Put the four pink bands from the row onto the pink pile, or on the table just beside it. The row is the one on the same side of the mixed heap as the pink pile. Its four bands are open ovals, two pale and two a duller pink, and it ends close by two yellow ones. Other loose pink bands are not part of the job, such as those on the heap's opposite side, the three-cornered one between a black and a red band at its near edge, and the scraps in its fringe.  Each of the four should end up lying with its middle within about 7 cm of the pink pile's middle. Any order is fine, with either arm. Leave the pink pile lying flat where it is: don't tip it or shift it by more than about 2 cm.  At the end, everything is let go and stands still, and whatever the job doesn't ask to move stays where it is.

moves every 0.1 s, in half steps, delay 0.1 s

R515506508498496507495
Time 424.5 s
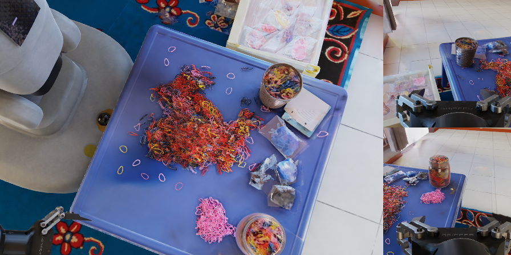C576 R450718242580559495492501400103e316680294 L506720397567559455445500417104e366683431

R530514516496490514495
R554518534494482523487e480432289
R566526541492478529489e502340160
R561548559489472541483e586292120
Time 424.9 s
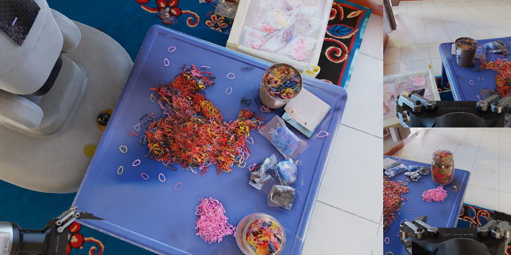C576 R462720246572569499502497400090e324667260 L506720397567559455445500417104e366683431

R558560562488470545488e677312166
R555566561486470546484e748324231
R555560546484470538489e734400331
R529542508484484530493e665434410
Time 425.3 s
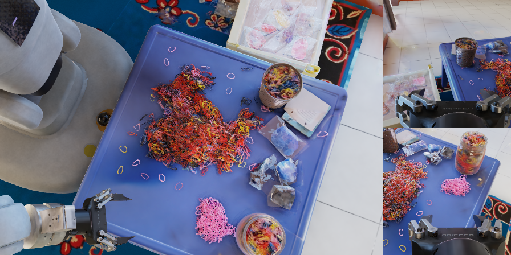C576 R472728260558581509519497402074e344647220 L506720397567559455445500417104e366683431

R537546498481486535488e694424422
R528536488480486533490e675414436
R538552493475480543493e743384439
R548564494470472553489e816336455
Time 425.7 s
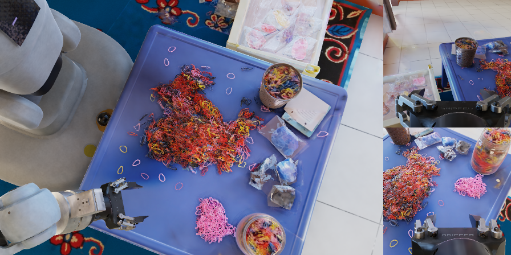C576 R477732269551585514525502403063e365646212 L506720397567559455445500417104e366683431

R556580492462466561490e870310483
R564588475449458569484e916272526
R568594447438454572488e939238581
R569590401428456567486e911226627
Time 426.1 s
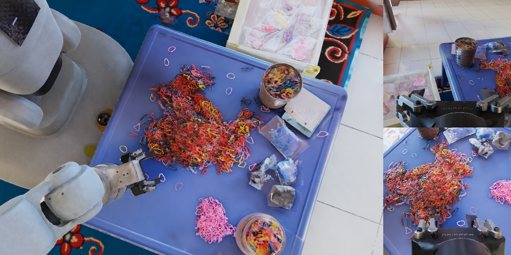C576 R482745296524592530544517412045e407635216 L506720397567559455445500417104e366683431

R577576358425462556491e855236671
R584546340432476537492e752286670
R585512371453488516495e644368635
R548498442482498501500
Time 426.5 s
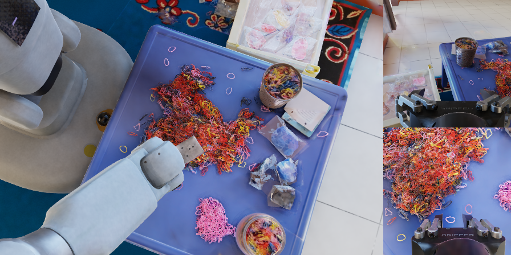C576 R493753280500600502556501417036e445614230 L506720397567559455445500417104e366683431

R502504487
R501500496
hold
hold
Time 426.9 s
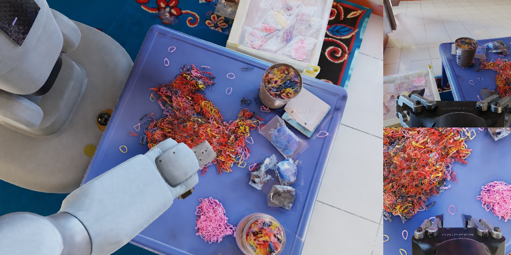C576 R493754278500600500555500417035e450611236 L506720397567559455445500417104e366683431

R501526498500500500495
R500550500500500500495
R496558499e532522530
R498548499e534510538
R500528494
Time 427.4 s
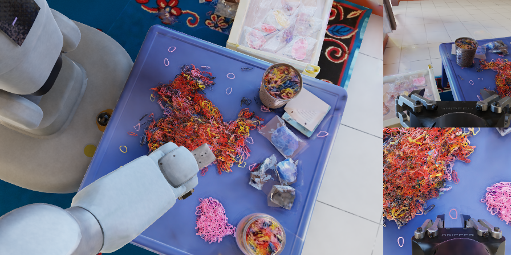C576 R493763279500600501555501417031e453614239 L506720397567559455445500417104e366683431

R499516496
R498510501500500500488e519488528
R499508502500500500488e520484534
R496506501501498502485
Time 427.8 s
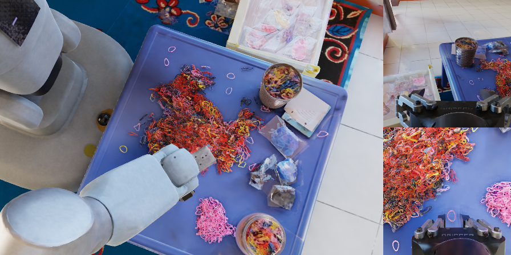C576 R494765278500600500555500417020e457613244 L506720397567559455445500417104e366683431

R494506500501500502491e511492517
R495504497498500501491e513488521
R495502497498498501494
R495490497501500502494
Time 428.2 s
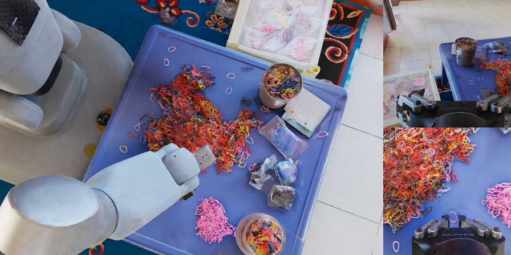C576 R493765278500600500555500417015e458610246 L506720397567559455445500417104e366683431

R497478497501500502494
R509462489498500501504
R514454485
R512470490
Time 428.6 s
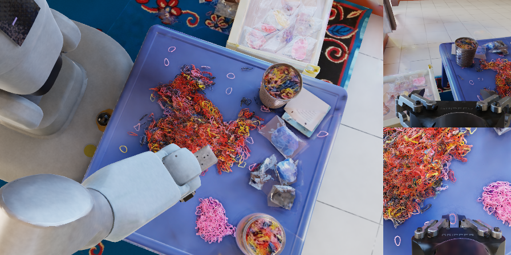C576 R494759276499600500555500416011e457607246 L506720397567559455445500417104e366683431

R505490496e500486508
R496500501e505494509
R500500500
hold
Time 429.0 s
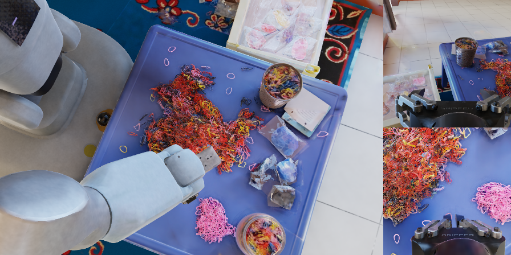C576 R495757276499600500555500416010e456604247 L506720397567559455445500417104e366683431

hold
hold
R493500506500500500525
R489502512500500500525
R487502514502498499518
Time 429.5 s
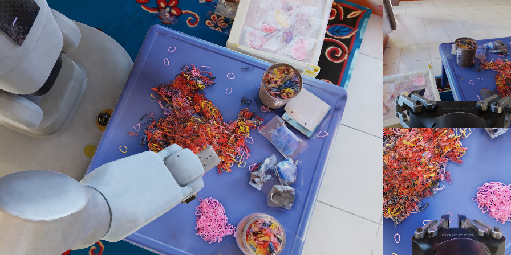C576 R494758277499600500555500416031e456604247 L506720397567559455445500417104e366683431

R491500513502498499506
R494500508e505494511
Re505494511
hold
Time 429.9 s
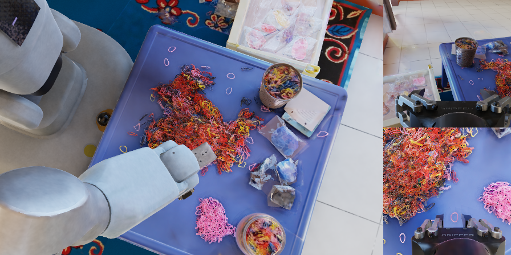C576 R493758279499600500556501417034e457604248 L506720397567559455445500417104e366683431

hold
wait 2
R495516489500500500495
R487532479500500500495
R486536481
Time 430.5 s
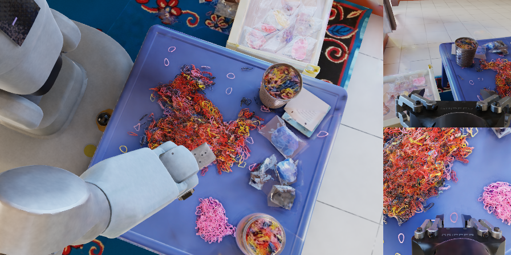C576 R492760277500600500556500417031e457605248 L506720397567559455445500417104e366683431

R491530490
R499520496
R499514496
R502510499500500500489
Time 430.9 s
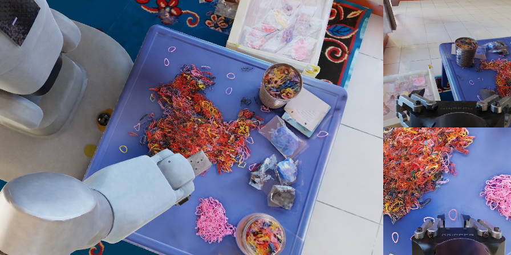C576 R491764276499600501555501417030e458608247 L506720397567559455445500417104e366683431

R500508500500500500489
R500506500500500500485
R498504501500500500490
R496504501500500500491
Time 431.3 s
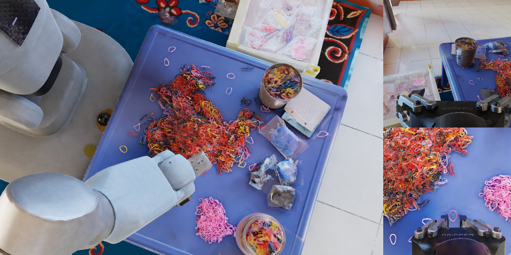C576 R491765275500600500555500417016e458609247 L506720397567559455445500417104e366683431

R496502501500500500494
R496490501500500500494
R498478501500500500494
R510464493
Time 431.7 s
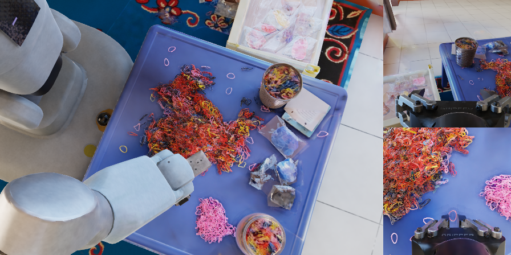C576 R491763275500600500555500417016e457607247 L506720397567559455445500417104e366683431

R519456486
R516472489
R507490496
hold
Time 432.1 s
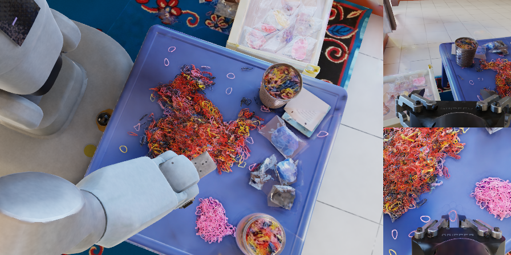C576 R493758274500600500555500417016e455603246 L506720397567559455445500417104e366683431

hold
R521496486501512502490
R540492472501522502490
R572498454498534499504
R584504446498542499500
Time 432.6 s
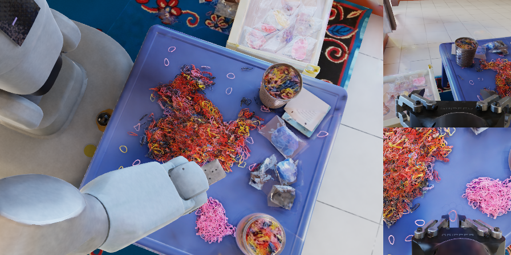C576 R500757269498600501542501409016e456605246 L506720397567559455445500417104e366683431

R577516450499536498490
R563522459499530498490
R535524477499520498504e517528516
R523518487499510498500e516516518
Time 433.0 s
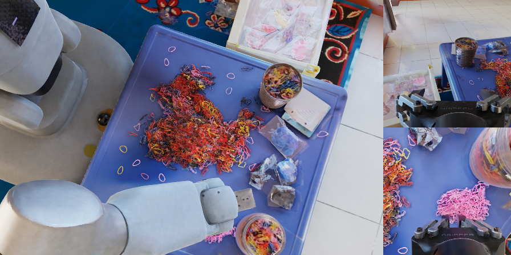C576 R512760261500600501521501402016e458611246 L506720397567559455445500417104e366683431

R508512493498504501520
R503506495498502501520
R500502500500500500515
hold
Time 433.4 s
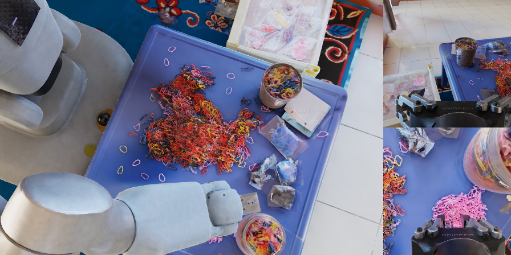C576 R513761260500600500519500402034e459612248 L506720397567559455445500417104e366683431

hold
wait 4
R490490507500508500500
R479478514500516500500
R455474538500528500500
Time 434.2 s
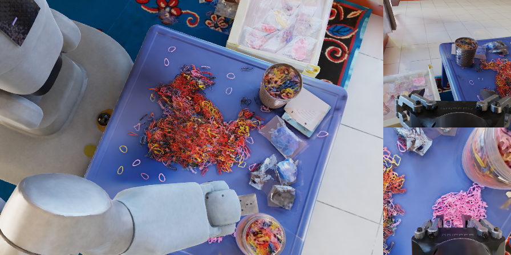C576 R511760261500600500513500401034e458610247 L506720397567559455445500417104e366683431

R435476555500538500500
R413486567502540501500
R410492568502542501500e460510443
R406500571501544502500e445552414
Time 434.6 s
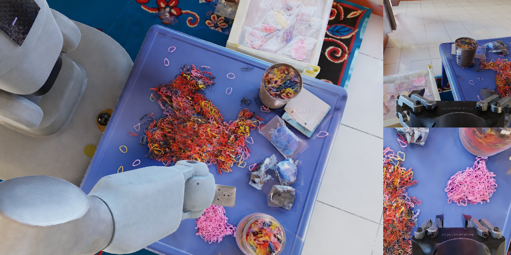C576 R497756270501600498481498402034e453608242 L506720397567559455445500417104e366683431

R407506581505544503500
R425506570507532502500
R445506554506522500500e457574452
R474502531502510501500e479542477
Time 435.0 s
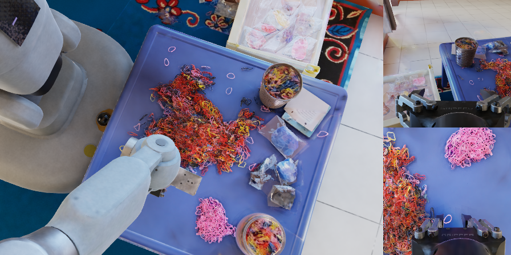C576 R482758282500600500456500410034e443621228 L506720397567559455445500417104e366683431

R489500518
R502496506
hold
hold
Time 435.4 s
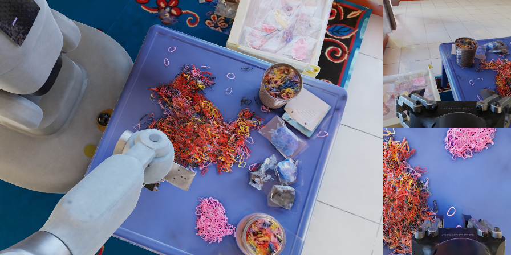C576 R482758283500600500455500411034e441626226 L506720397567559455445500417104e366683431

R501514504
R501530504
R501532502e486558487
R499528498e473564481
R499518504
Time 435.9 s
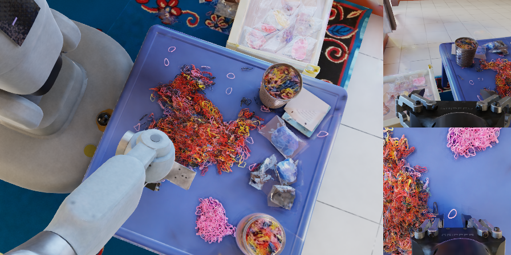C576 R481764283500600500456500410034e440632225 L506720397567559455445500417104e366683431

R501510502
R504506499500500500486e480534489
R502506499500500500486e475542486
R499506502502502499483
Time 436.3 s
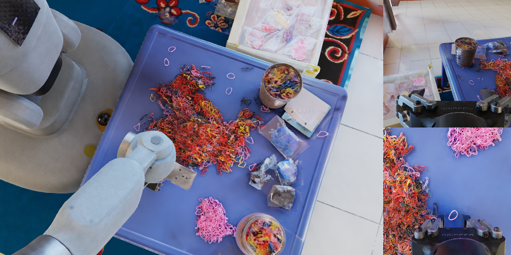C576 R482765283499600500456500410024e438637223 L506720397567559455445500417104e366683431

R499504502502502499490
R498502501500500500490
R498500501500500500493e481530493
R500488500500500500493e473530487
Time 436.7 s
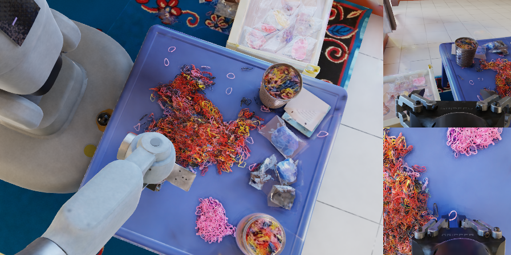C576 R482765283500600500456500410016e435640222 L506720397567559455445500417104e366683431

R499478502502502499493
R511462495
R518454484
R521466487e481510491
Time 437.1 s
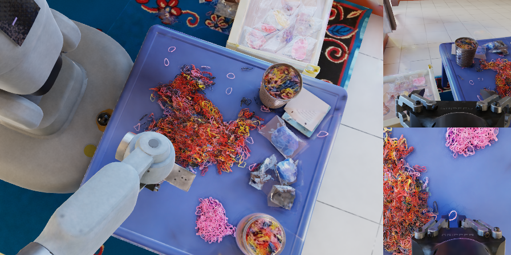C576 R483759282499600501455501411016e432642220 L506720397567559455445500417104e366683431

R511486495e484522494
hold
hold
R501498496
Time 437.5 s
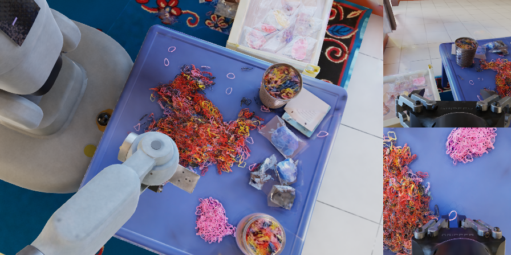C576 R484757282500600501455501411016e430643219 L506720397567559455445500417104e366683431

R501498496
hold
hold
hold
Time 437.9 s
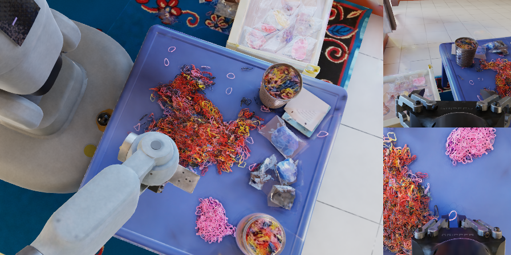C576 R484757282500600501455501411016e430643219 L506720397567559455445500417104e366683431

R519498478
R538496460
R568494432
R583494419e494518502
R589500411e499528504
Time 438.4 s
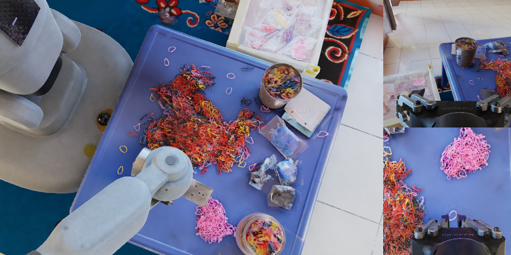C576 R497756269500600501457501410016e431643220 L506720397567559455445500417104e366683431

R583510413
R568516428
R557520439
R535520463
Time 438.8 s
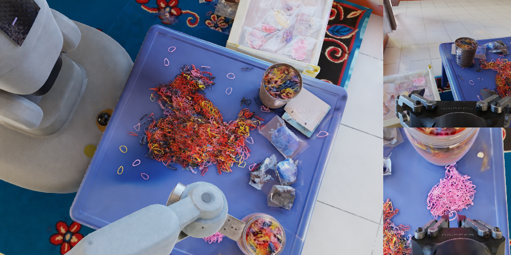C576 R509759257500600501456501410016e432646221 L506720397567559455445500417104e366683431

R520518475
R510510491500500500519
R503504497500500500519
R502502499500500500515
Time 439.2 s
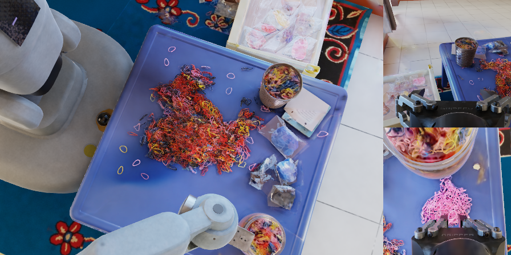C576 R511761254500600501455501411030e434647223 L506720397567559455445500417104e366683431

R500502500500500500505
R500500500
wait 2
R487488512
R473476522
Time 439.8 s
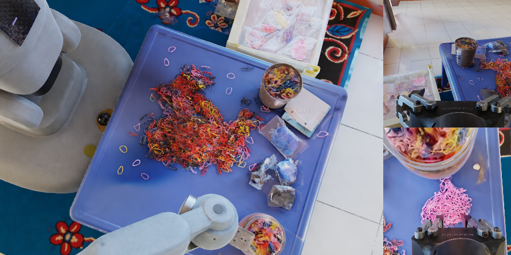C576 R509760255500600500455500411034e432646221 L506720397567559455445500417104e366683431

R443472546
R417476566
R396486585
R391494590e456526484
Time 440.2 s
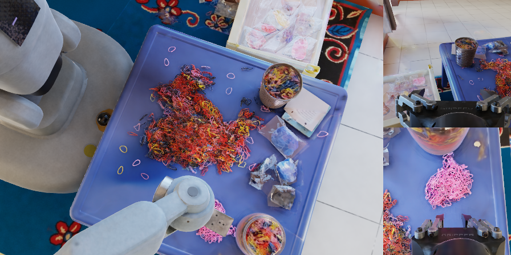C576 R496756265501600500454500411034e426646218 L506720397567559455445500417104e366683431

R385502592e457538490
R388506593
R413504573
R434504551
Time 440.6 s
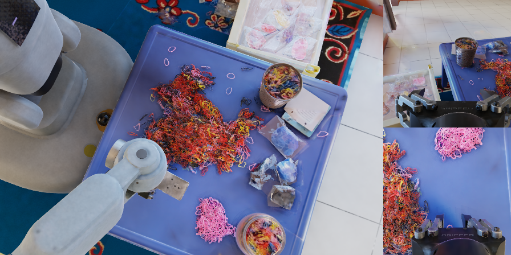C576 R474757282500600500455501411034e420651216 L506720397567559455445500417104e366683431

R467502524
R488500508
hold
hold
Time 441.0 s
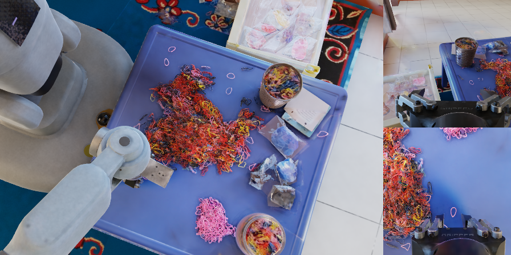C576 R471758285500600501456501410034e419652216 L506720397567559455445500417104e366683431

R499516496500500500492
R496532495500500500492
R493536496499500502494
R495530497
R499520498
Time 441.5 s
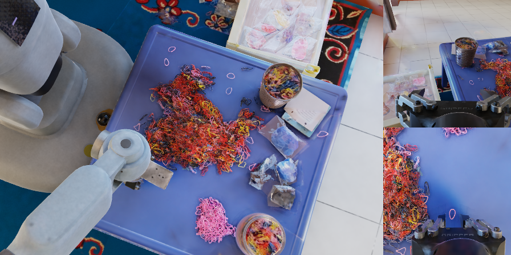C576 R471763284500600500456500410027e419654217 L506720397567559455445500417104e366683431

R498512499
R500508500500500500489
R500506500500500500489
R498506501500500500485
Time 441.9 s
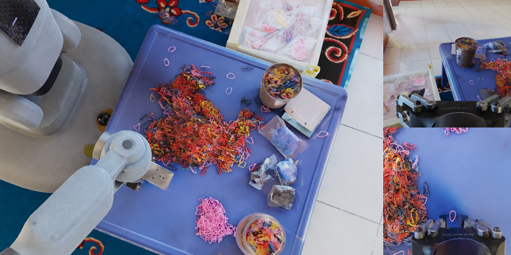C576 R471765284500600500455500410019e420655217 L506720397567559455445500417104e366683431

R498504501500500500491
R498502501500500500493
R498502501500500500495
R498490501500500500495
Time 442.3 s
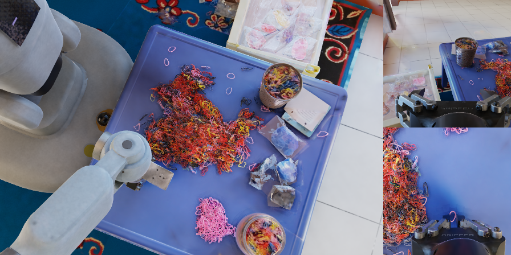C576 R471765284500600500456500410012e419654217 L506720397567559455445500417104e366683431

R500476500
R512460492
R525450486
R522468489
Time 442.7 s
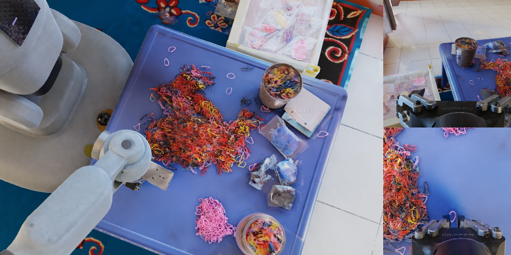C576 R472759283499600500455500410012e419653216 L506720397567559455445500417104e366683431

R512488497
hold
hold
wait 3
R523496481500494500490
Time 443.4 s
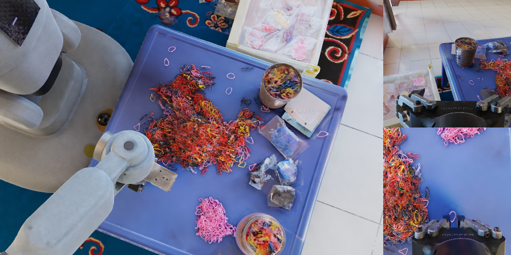C576 R473758282500600500457500410012e420650216 L506720397567559455445500417104e366683431

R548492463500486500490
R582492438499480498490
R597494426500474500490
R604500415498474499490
